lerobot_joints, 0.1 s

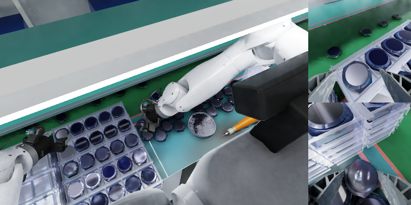R joints -9 -62 -36 -99 92 15 -18, 386 40 25, 30 47 -83, 84 -55 0, 54. L joints -86 22 104 -87 -44 14 -35, 449 347 95, 61 -46 -65, -61 -79 -2, 68. Camera 21 171 727, 51 -27 -82, -46 -89 0
{"right_j1.pos": -9.2, "right_j2.pos": -62.2, "right_j3.pos": -36.0, "right_j4.pos": -98.8, "right_j5.pos": 92.3, "right_j6.pos": 15.1, "right_j7.pos": -17.9, "right_grip.pos": 65, "left_j1.pos": -85.7, "left_j2.pos": 22.0, "left_j3.pos": 103.8, "left_j4.pos": -87.1, "left_j5.pos": -44.4, "left_j6.pos": 14.3, "left_j7.pos": -34.8, "left_grip.pos": 83}

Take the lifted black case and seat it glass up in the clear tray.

{"right_j1.pos": -8.2, "right_j2.pos": -61.5, "right_j3.pos": -35.5, "right_j4.pos": -100.1, "right_j5.pos": 92.6, "right_j6.pos": 15.2, "right_j7.pos": -18.5, "right_grip.pos": 16, "left_j1.pos": -84.6, "left_j2.pos": 21.0, "left_j3.pos": 102.9, "left_j4.pos": -87.7, "left_j5.pos": -44.9, "left_j6.pos": 14.5, "left_j7.pos": -34.1, "left_grip.pos": 83}
